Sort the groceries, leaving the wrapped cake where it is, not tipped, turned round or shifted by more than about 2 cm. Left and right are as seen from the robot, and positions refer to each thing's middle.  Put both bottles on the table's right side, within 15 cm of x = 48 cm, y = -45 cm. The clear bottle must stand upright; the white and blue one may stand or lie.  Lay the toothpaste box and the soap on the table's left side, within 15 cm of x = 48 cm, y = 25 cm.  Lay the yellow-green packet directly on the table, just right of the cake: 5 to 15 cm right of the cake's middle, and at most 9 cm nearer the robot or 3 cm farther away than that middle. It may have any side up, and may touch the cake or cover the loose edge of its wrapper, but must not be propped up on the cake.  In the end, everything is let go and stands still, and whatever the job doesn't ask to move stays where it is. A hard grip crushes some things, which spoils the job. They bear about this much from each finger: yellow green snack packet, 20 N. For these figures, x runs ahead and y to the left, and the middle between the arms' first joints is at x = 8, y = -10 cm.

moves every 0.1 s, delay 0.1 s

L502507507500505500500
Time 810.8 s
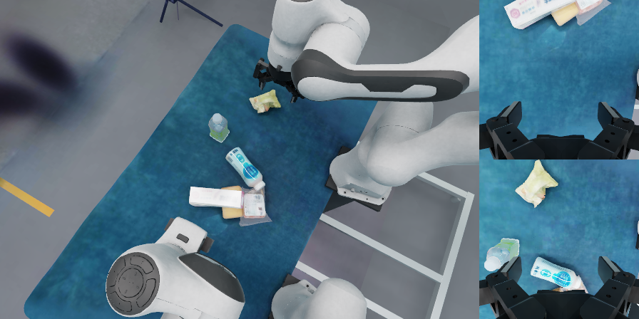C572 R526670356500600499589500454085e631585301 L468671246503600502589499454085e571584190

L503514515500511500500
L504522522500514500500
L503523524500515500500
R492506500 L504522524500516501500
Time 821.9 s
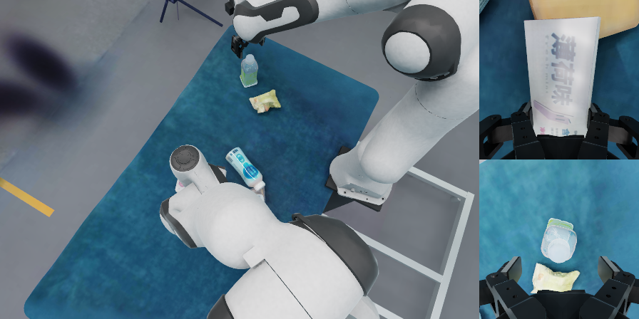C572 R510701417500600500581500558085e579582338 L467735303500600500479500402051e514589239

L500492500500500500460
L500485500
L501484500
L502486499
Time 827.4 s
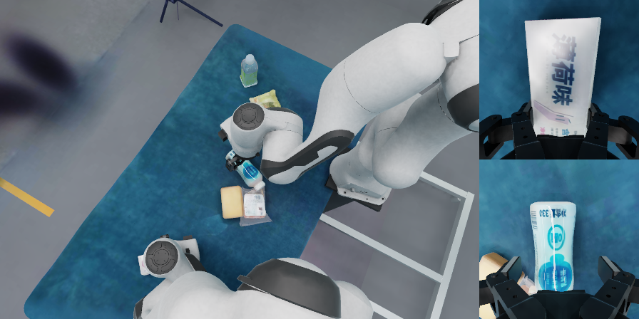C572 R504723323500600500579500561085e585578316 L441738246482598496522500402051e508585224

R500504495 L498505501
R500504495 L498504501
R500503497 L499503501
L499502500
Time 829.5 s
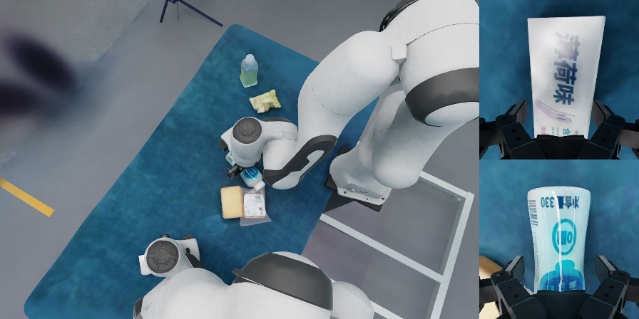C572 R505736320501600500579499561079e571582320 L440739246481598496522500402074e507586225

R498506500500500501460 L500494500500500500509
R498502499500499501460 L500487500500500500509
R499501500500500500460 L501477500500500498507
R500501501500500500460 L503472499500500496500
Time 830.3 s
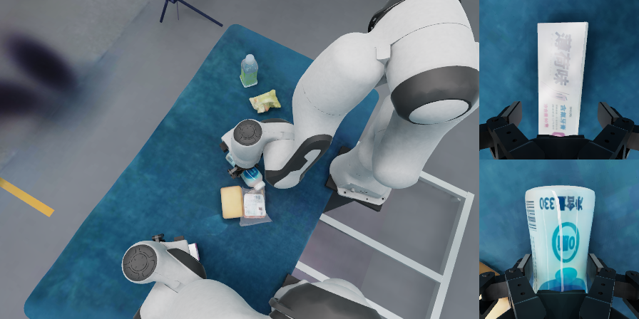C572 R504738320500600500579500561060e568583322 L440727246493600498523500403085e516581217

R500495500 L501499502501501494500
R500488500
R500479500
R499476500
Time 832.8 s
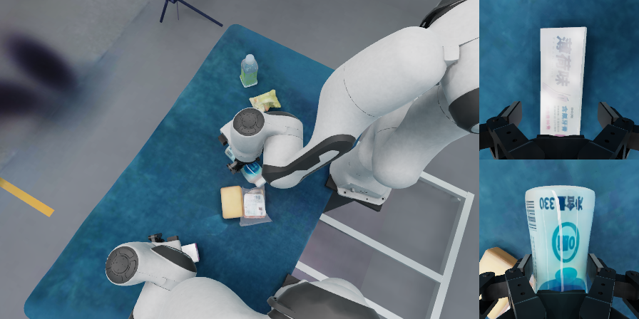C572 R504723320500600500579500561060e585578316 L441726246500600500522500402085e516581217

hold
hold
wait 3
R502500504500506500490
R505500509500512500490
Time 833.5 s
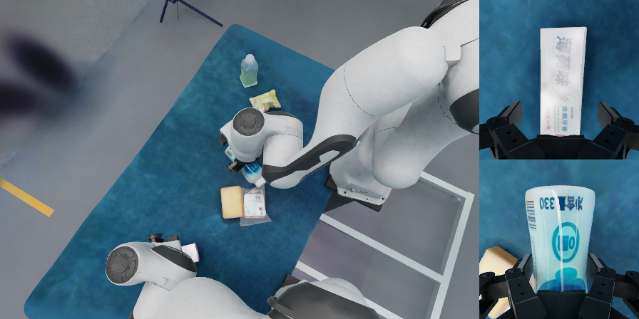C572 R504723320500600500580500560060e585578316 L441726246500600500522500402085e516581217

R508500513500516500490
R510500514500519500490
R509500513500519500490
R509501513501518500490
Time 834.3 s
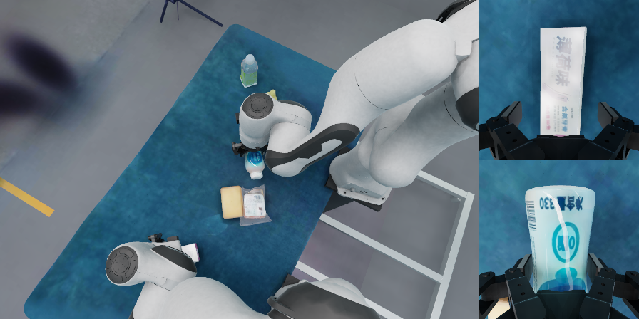C572 R511723331501600500599499510060e589577316 L441726246500600500524500403085e516581217

R510502513501518500490 L523501513500484501500
R509503513501519500490 L524500513500482501500
R508502514501518500490 L524501512500482501500
R508503514500518500490 L523501512500482501500
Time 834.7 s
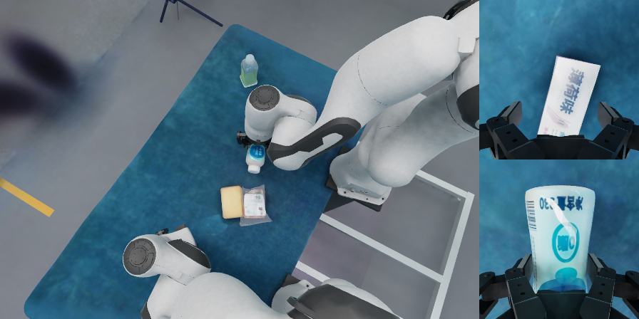C572 R515724336500600500598500482060e590577316 L450727251501600500547500412085e520580217

R509503514500519500490 L523501513500482501460
R508503513501519501490 L524502513500482500460
R509503513501518501490 L524501513500482501460
R509503513501518500490 L524501513500482501460
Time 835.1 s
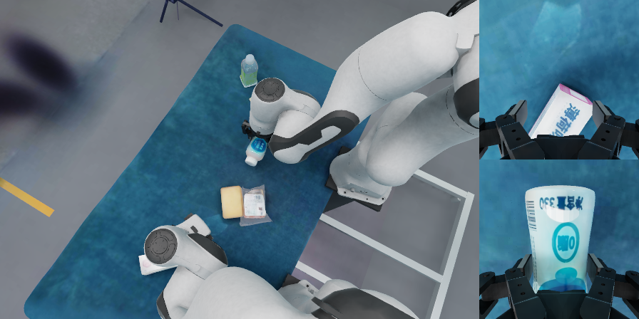C572 R518725342500600500589500455060e590577316 L460727256501600500569500428069e525579216

R509503514500519500490 L525501513500482501464
R508503514500518500490 L524501513499482500472
R508503513500518500490 L524501514500482500481
R508504513501519500490 L524501514500482500489
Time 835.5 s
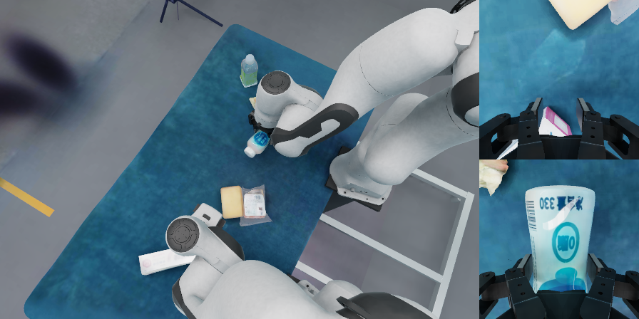C572 R522726347500600499573499432060e591577317 L471728261500600500586500449034e529578216

R508504513501519500490 L524500513500482501500
R509504513501518500490 L524501513500482501500
R508505513500518500490 L524501514500482501500
R507507513500517500490 L524501513500483500500
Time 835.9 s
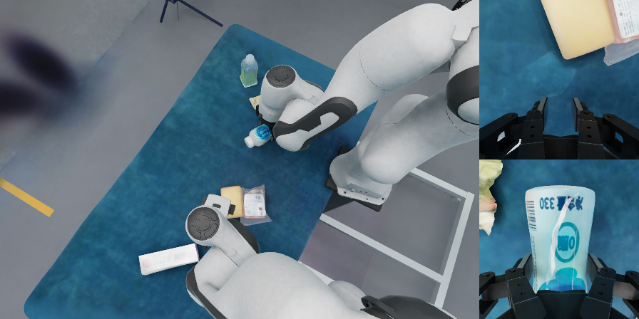C572 R525727353500600500551500414060e590577318 L481728266500600500597500475028e533578216

R505507508500510500490 L514500509500490500500
R503511505501506500490 L511500507501492500500
R502514503501506500490 L510501506500490500500
R502517504500505500490 L514501507500491501500
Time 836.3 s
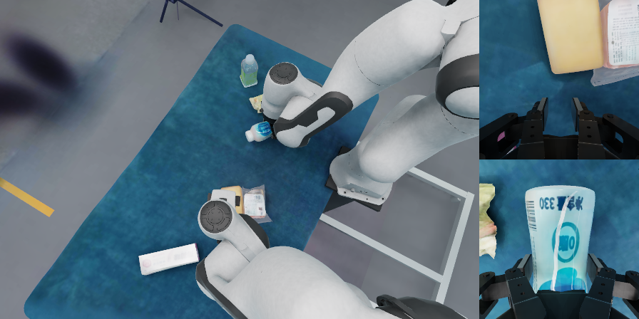C572 R527730356501600500538500407060e587578321 L487728269501600500600499492028e536577216

R501513504500504501490 L511500507500493501500
R500506503 L505500503500496501500
R500505501 L504501503500497500500
R501507500 L506501504500496500500
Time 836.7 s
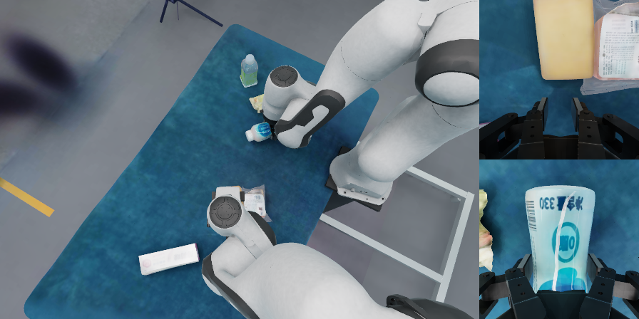C572 R528735357500600500533500406060e582579326 L491729271500600500600500500028e537577217

R500509501 L507502505500495500500
R500508501 L508502505501495500500
R500507501 L507502505501495500500
R500504500 L504502503
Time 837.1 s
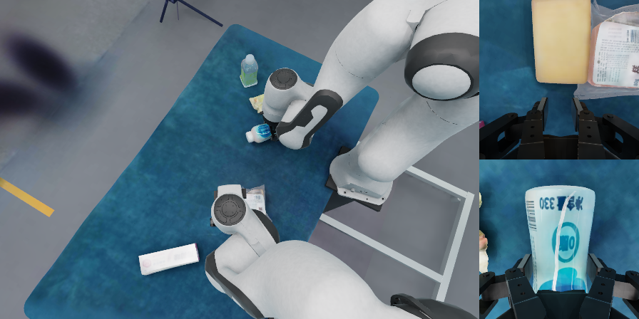C572 R528737357500600500533500406060e580580329 L493729273500600500600500507028e538577217

R500503501 L501501502
hold
hold
hold
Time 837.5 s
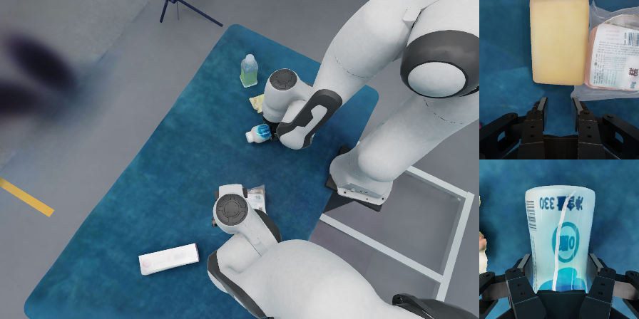C572 R528738357500600500533500406060e579580330 L494729273500600500600500509028e538577217

hold
hold
hold
hold
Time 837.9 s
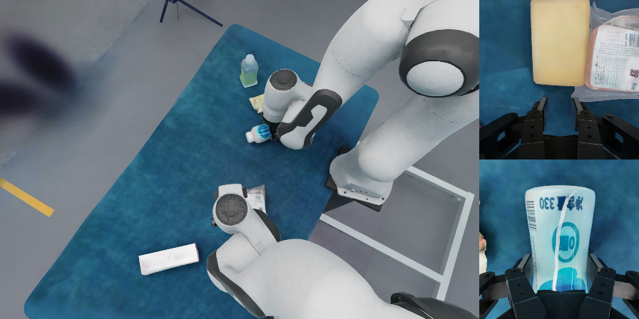C572 R528738357500600500533500406060e579580330 L494729273500600500600500509028e537577217

hold
R500500499500500500519 L501508499
R500499499500500500519 L501517499500501500500
R500499500500500500519 L500523499
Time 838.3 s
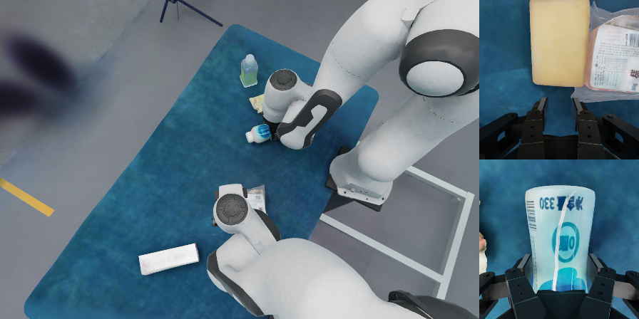C572 R528738357500600500533500406063e579580330 L494731273500600500600500508028e535578219

R500500499500500500513 L498521501
L495512509
L492506516
R501492499500500499506 L490501519
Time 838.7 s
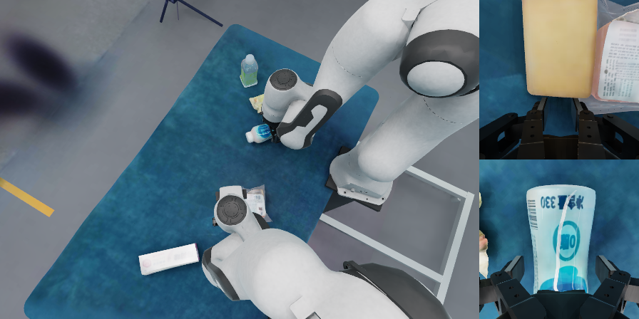C572 R528738357500600500533500406079e580580329 L493738275500600501600500508028e525580226

R501484499500500499506 L491500518
R500472500 L492499518
R500469500 L491500519
R495473507498500500500 L491500519
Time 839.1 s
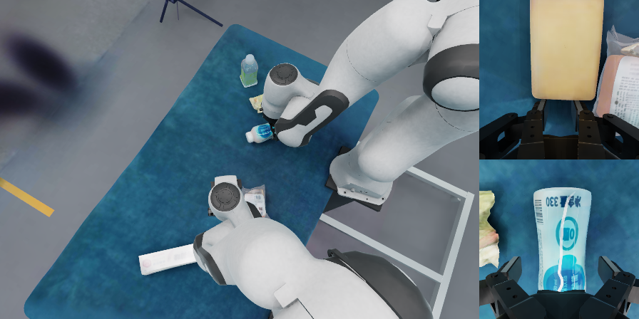C572 R527730358500600501533501406085e585578323 L490738283500600501600500508028e521582229

R490479514497500499500 L491500519
R484490522496500499500 L493500517
R482497524497499498500 L493500514
R482503525497499498500 L497492507
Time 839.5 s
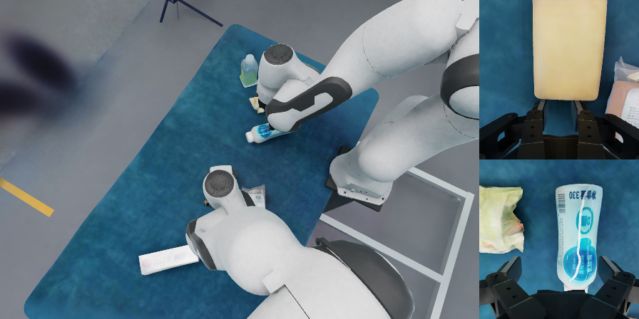C572 R522723364501600498533498406085e589577321 L486739290500600500600500508028e519584232

R482502525497500498500 L499483501
R481502525497500499500 L502474500499500500540
R482503524497499499500 L502471502499500500540
R482507523496499499500 L501485515500501500540
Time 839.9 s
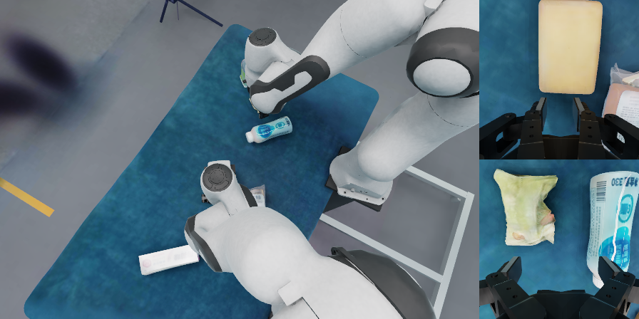C572 R515724375502600494533494406085e581580330 L486732292499600500600501508035e522582230

R484507521497499499500 L500498522500501499540
R489505514 L500506518500500499538
R495506506499500499500 L498503514500500499530
R498507502 L498499512500500500522
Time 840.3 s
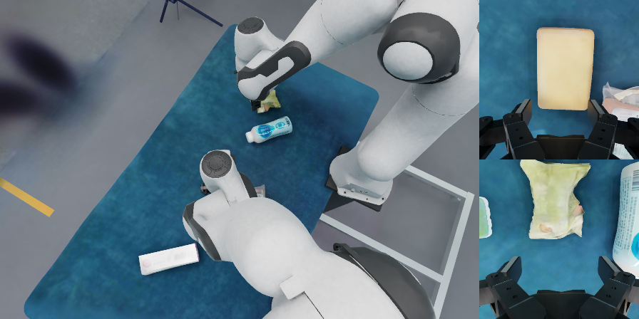C572 R509726383503600491533491406085e575583338 L486730299500600500600500507067e522583231

R497509503 L499501514499500500513
R497508503 L500503512499500500506
R499504501 L499501507
L499499504
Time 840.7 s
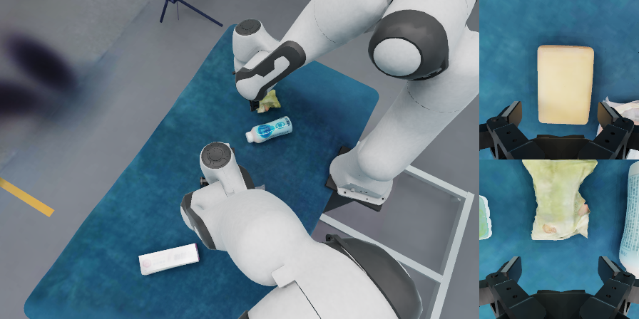C572 R508729384504599491533490406085e573585340 L485731304500600500600500507085e520584234

L500500506
L500501508
L499501508
L499500506
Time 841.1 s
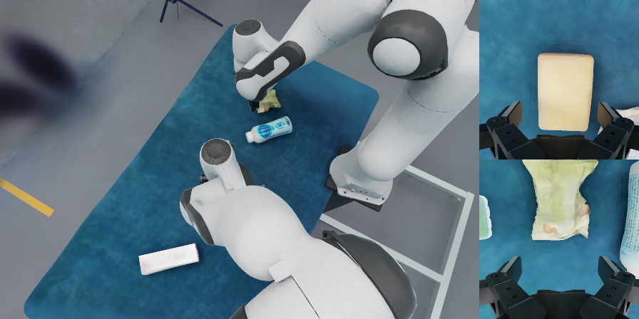C572 R508729384504599491533490406085e572585340 L485731306500600500600500507085e519585235

L500499503
hold
hold
hold
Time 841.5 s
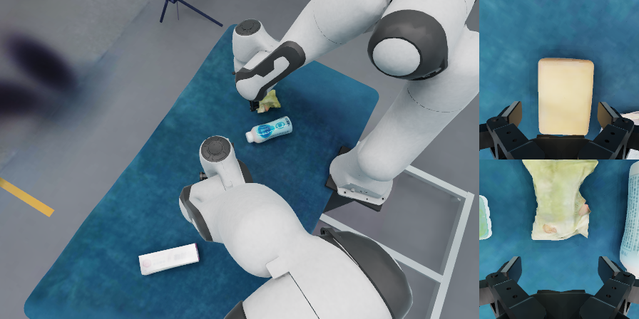C572 R508729384504599491533490406085e572585340 L485731307500600500600500508085e519585235

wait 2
R500508500
R500517499499500500500
R500524499
R499524499
R501521500
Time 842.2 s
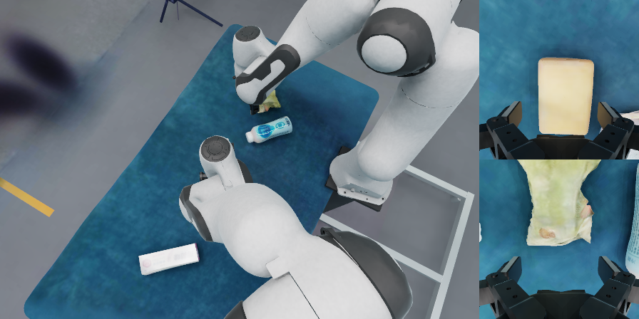C572 R509736383504599490533489406085e569587344 L485731307500600500600500508085e519585235

R503521500
R510515503
R516508506
R520501508 L503508501500501500500
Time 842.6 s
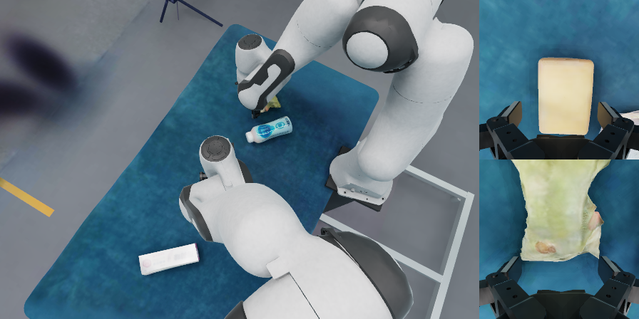C572 R512743383504599489533489406085e566590347 L485731307500600500600500507085e518585236

R520500508 L506517501500502500500
R515500505 L506524502
R511500503 L502524502501501500500
R505500501 L499516501
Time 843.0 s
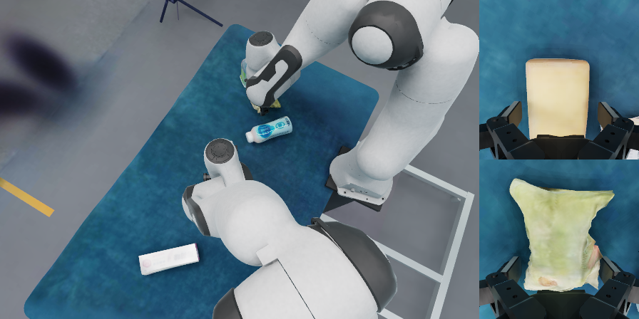C572 R519743386504599490533489406085e568589348 L487738307500600499600500505085e516588239

L498511502
R500500500500500501495 L499506501500500500460
R500500500500500501495 L499504501500500500460
L499502501500500500460
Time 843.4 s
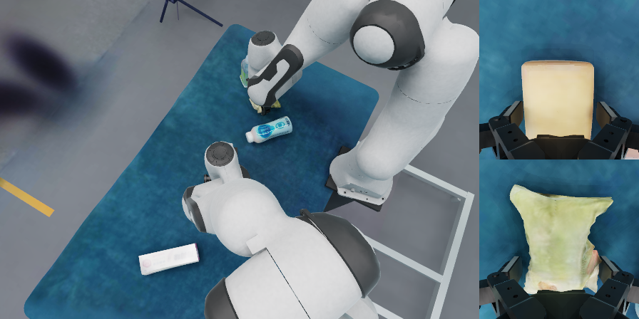C572 R520743386504599490533489406082e569589348 L487741308500600500600500505078e513590242

L499502501500500500460
L500502501500500500460
L500503501500500500460
R500492500 L500503501500500500460
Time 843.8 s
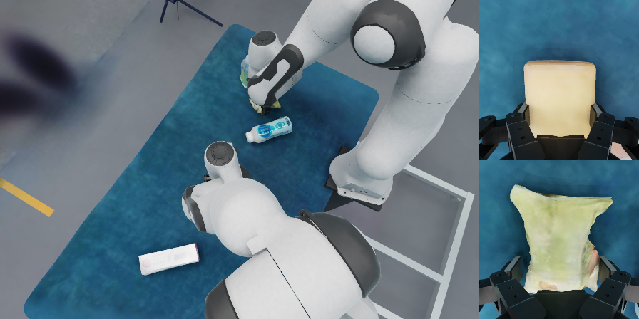C572 R520743386503599490533489406080e570588347 L487741308500600500600500505059e513590242

R500483500 L500503501500500500460
R500470500 L500498501
R500464500 L500493501
R501471500 L500490501
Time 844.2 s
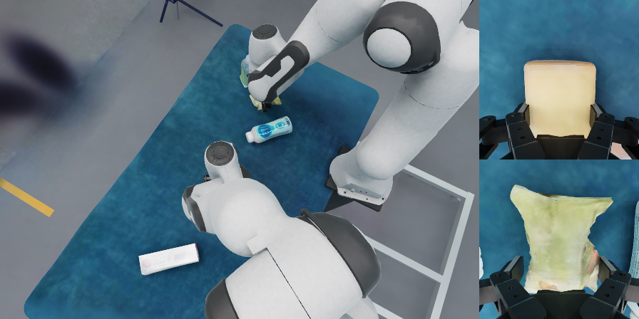C572 R520735387503599490533490406080e574585343 L487741308500600499600500505059e514589241

R501472500 L500479500
R501471499 L500470499
R500478500 L501473498
R500491499 L501484498
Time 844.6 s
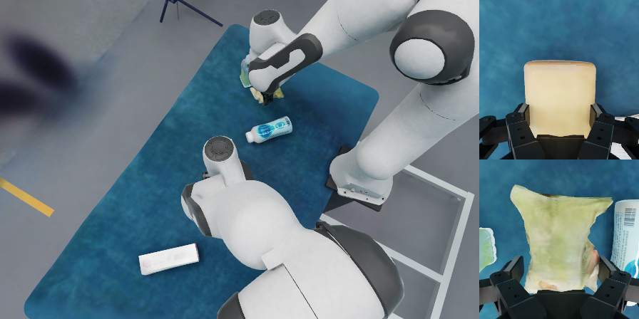C572 R520723387503599490533490406080e580581335 L487732308500600499600500505059e518586237

R500505500 L501495499
R499503501 L500494500
R499499501 L500491501
L501490500
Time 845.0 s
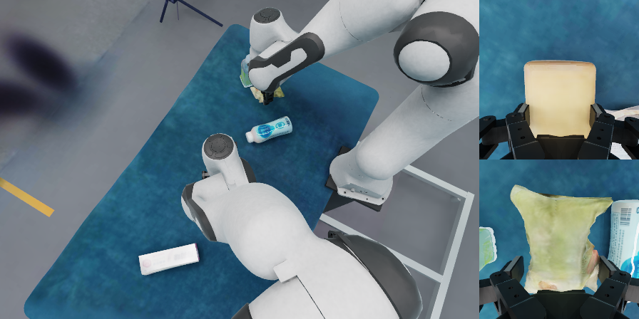C572 R520723386503599490533489406080e581581334 L487729308500600499600500505059e520584234

L500491499
L500495499
L500497499
hold
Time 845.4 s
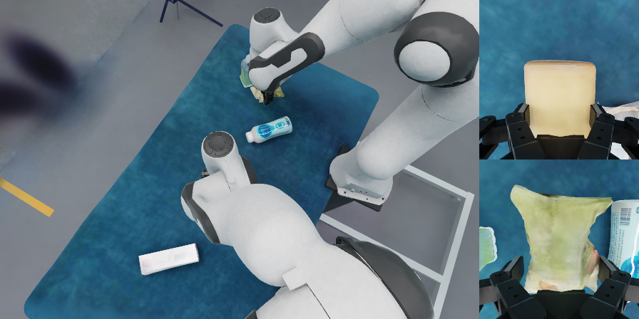C572 R520723386503599490533489406080e581580334 L487726308500600499600500505059e522583233

hold
hold
hold
hold
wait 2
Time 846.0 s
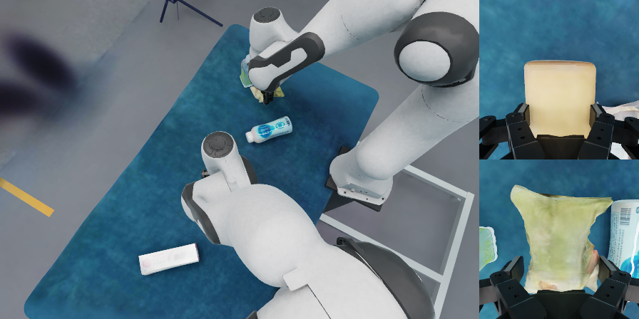C572 R520723386503599490533489406080e581580334 L487726308500600500600500505059e523583232

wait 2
R501499491500499499500 L497500490
R503499481500498499500 L493500479
R504500471500497500500 L490500468
R505500468500497501500 L489500467
R504501469500496501500 L490500468
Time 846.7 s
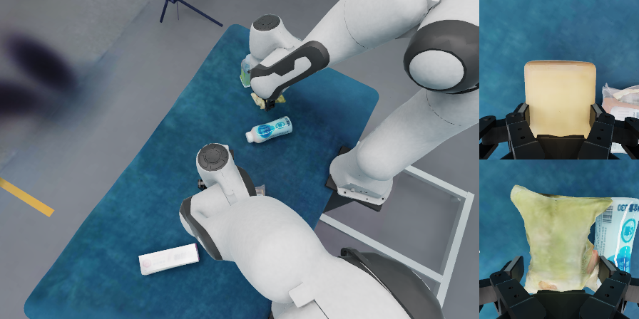C572 R521722378505599489536488408080e583579330 L484726298500600499600500505059e524581229

R504500469501496500500 L490499468
R504500469501497500500 L490499468
R505500469500497501500 L490499467
R504500469500496501500 L489500468
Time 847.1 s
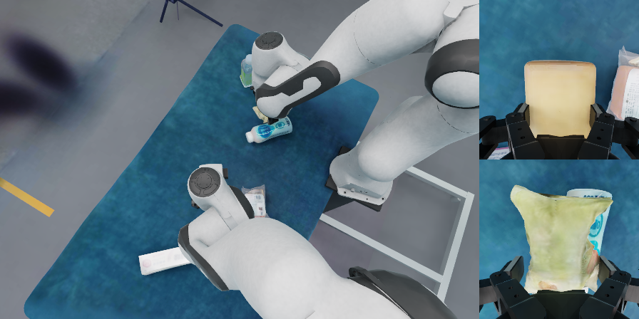C572 R523722365505599490542489410080e587578323 L480726285500600499600500505059e528579223

R504501470500496501500 L489500468
R504501469501497500500 L489500468
R505500469501497500500 L490500468
R504500469500497500500 L490500467
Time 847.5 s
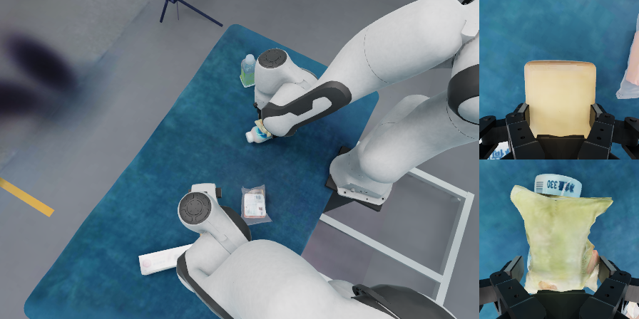C572 R524722352506599490547489413080e592577317 L475726271500600499600500505059e531578218

R504500469500497501500 L490500467
R505501469500496501500 L489499468
R505500469501496501500 L489499468
R504500469500497500500 L489500468
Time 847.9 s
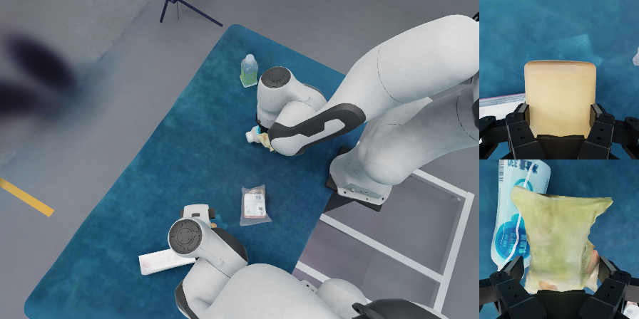C572 R526722339506599490553489416080e597577311 L471726257500600499600500505059e533577214

R504501470500497500500 L489500467
R504503470500497500500 L489500467
R505505470501497500500 L489500467
R504507470501497501500 L489500467
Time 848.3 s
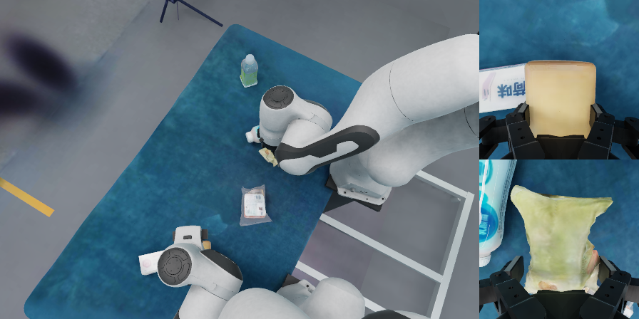C572 R527723326507599491557488419080e601577308 L466726243501600500600499505059e534577210

R504508470500497501500 L489500467
R504512472500497500500 L489501467
R504516473500497500500 L489503467
R502523480 L490511471
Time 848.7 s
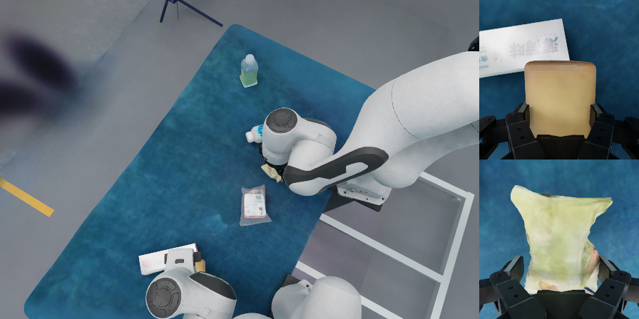C572 R529726313507599491561489422080e600577308 L462726230500600500600500505059e533577208

R501525487500499501500 L492518478
R500519495 L494517488
R499514498 L495515495
R498512499 L497513497
